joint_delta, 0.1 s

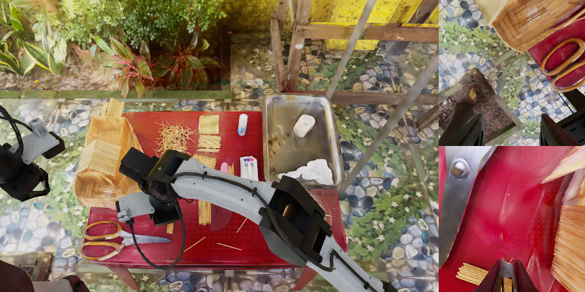R joints 62 140 121 -60 -10 -47, 215 164 37, -7 25 -96, 94 35 2, 10. L joints 24 81 80 -86 7 60, 227 390 201, 10 -8 -99, -59 -81 1, 44. Camera -52 14 856, 49 0 -87, 0 -100 0

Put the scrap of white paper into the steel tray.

R500478514501498500497 L500500500500500500501
